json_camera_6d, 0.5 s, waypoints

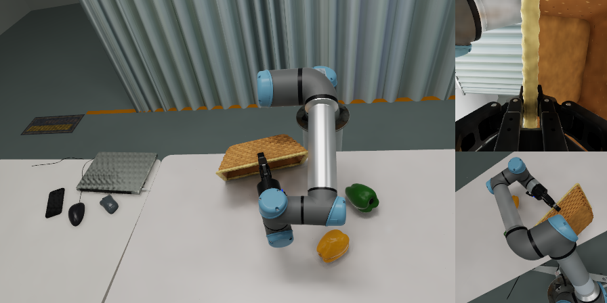R 116 21 1137, -11 -75 65, 20 62 76, 16. Camera 1039, -20 -69 -70
{"arm": {"position": [0.116, 0.021, 1.137], "rotation": [0.974, -0.213, -0.078, 0.197, 0.620, 0.759], "gripper": 0.016}}

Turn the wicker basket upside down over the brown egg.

{"arm": {"position": [0.135, 0.105, 1.134], "rotation": [0.973, -0.217, -0.080, 0.207, 0.664, 0.719], "gripper": 0.000}}
